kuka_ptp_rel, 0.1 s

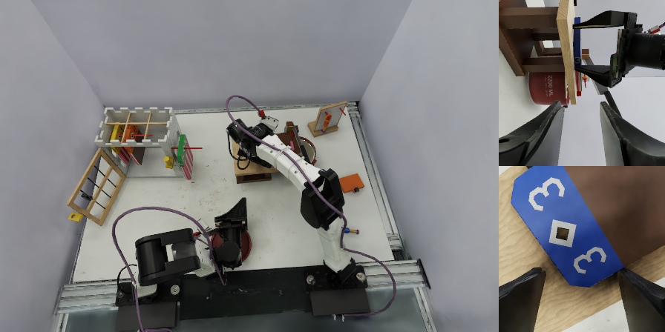R joints 36 123 114 -66 31 62, 413 -84 144, 50 -28 -82, -50 -87 -1, 71. L joints -77 113 31 84 -76 -88, 237 -12 144, 100 -1 0, 0 0 100, 34. Camera -99 -21 995, 49 -3 -87, -7 -100 -1

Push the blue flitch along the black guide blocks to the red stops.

R: PTP_REL {A1 -0.14, A2 -0.24, A3 -0.34, A4 0.06, A5 -0.04, A6 -0.06}
R: GRIP(71.5)
L: GRIP(34.2)
